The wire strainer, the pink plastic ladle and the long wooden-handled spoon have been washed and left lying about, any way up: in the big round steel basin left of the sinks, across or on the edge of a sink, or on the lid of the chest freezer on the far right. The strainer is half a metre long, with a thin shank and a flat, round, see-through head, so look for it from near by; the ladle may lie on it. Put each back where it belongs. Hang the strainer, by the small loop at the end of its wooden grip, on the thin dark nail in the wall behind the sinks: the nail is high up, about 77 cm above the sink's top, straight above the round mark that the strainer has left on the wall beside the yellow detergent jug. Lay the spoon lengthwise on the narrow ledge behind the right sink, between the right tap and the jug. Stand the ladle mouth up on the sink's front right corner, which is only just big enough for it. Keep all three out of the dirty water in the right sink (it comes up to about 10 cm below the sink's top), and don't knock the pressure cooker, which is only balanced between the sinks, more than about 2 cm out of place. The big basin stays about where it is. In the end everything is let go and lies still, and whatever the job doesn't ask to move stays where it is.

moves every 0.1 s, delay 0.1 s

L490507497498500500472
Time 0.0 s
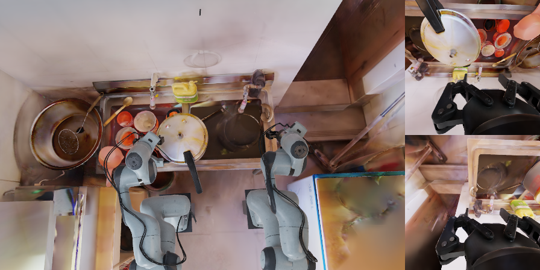C576 R578851341498589546400501495088e567805191 L414847336498587550400500497087e433806185

L480515493496500500472
L458531485491501501476
L441544479488501502486
L430552473485501502500
L426556471483502502500
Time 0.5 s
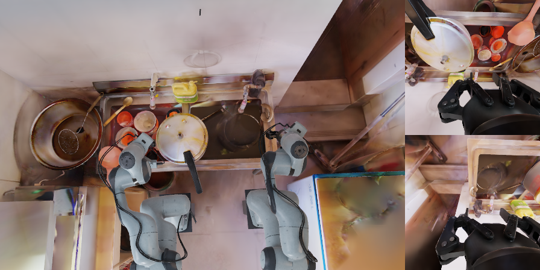C576 R578851341498589546400501495088e567805191 L402855332497590543400498496059e433803187

L426557469482502502500
L426558469482502502500
L425556469482502502500
L423555470482502502500
L421555470482502502500
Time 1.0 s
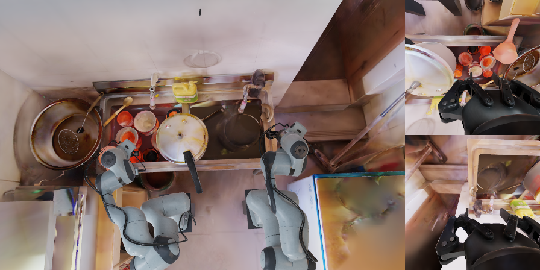C576 R578851341498589546400501495088e567805191 L375877319496597523400497498059e433794199

L420555469482502503500
L420556468482502503500
L419557467482502503500
L422555466482502503500
L423554466482503504500
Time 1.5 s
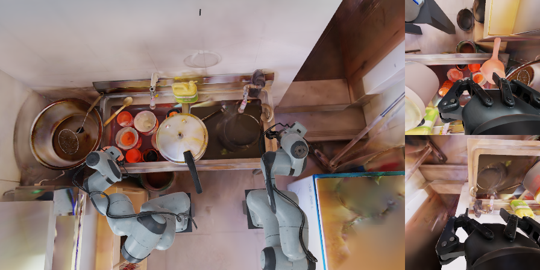C576 R578851341498589546400501495088e567805191 L349898305495600504400495499059e424783221

L433546471485503503500
L442540477489502503500
L455529485493502502500
L466521489496502501500
L478512495
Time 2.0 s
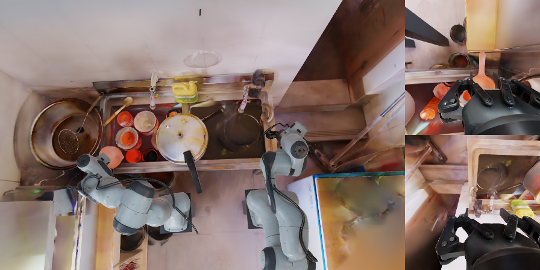C576 R578851341498589546400501495088e567805191 L328914293493599490400493501059e415780247

L487505500
L493500503
L496498504
L497497504
L498498504
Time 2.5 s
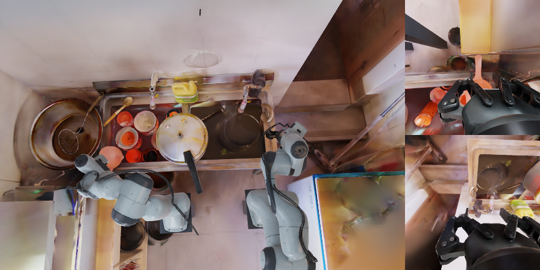C576 R578851341498589546400501495088e567805191 L324917292492599488400493502059e413781255

L499498503
L500499502
hold
hold
hold
